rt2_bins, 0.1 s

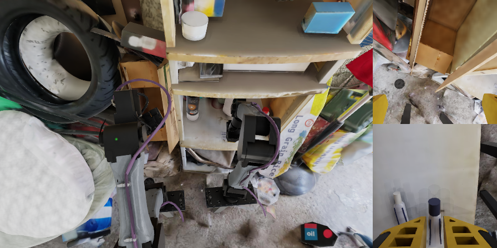R 263 -202 527, -1 4 -100, -98 19 2, 11. L 202 160 816, 61 3 -79, 32 -93 21, 84. Camera -127 35 1349, 51 -3 -86, -8 -100 -2

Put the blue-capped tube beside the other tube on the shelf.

0 128 128 126 128 128 129 245 128 128 128 128 128 128 23
